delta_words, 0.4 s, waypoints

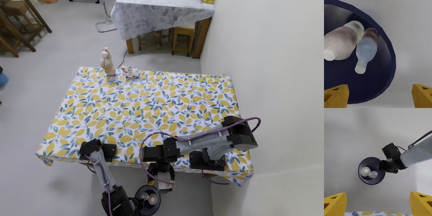R 5 744 44, -15 78 -61, -97 -23 -7, 64. L -156 1229 -55, 2 100 4, -100 2 4, 63. Camera 842, 2 86 51, 100 -2 0

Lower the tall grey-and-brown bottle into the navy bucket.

R right 0 tipaway 0 open 1 L left 21 up 5 away 10 tipnear 2 cw 1 tipleft 4 open 1
